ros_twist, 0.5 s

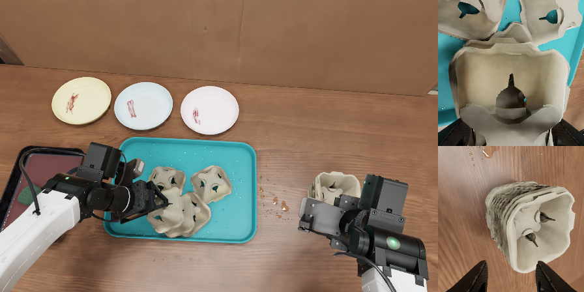R 259 -298 188, 47 -8 -88, 87 -13 47, 37. L 269 112 115, 16 -57 -80, 18 -78 59, 59. Camera 51 -42 847, 47 2 -88, 7 -100 2

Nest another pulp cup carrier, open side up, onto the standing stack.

right_twist: {linear: {x: -0.047, y: 0.093, z: 0.034}, angular: {x: 0.67, y: -0.16, z: 0.03}}
right_gripper: {position: 0.038}
left_twist: {linear: {x: -0.026, y: -0.026, z: 0.059}, angular: {x: -0.41, y: -0.05, z: -0.02}}
left_gripper: {position: 0.018}
